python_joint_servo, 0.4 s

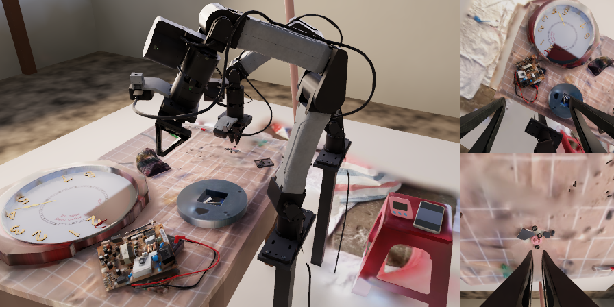R joints 22 108 73 -55 1 -68, 314 -106 32, 1 -1 -100, 100 -1 1, 16. L joints 41 77 97 -84 6 11, 222 394 296, 41 20 -89, 47 -88 2, 98. Camera -200 939 644, 39 -77 -50, -89 -45 -1
right.servo_j([0.380, 1.885, 1.277, -0.962, 0.009, -1.185])
right.gripper.move(0.016)
left.servo_j([0.708, 1.338, 1.696, -1.465, 0.111, 0.186])
left.gripper.move(0.098)

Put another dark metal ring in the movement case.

right.servo_j([0.369, 1.882, 1.275, -0.966, 0.000, -1.206])
right.gripper.move(0.015)
